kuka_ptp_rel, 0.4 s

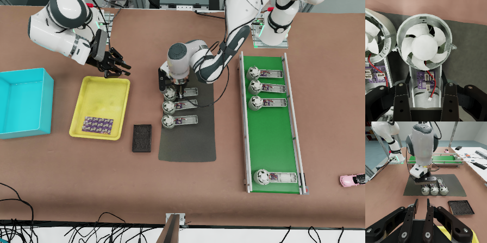R joints 21 -14 3 -150 70 135 -119, 387 -214 238, 1 75 -66, 100 -2 0, 29. L joints -37 38 -16 -103 16 138 20, 388 10 26, -1 2 -100, -100 -10 0, 43. Camera 885 23 1039, -32 0 -95, -2 100 1

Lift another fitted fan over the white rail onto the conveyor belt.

R: GRIP(29.2)
L: PTP_REL {A1 0.61, A2 -1.91, A3 -0.76, A4 -0.11, A5 -0.95, A6 -2.04, A7 0.73}
L: GRIP(2.9)
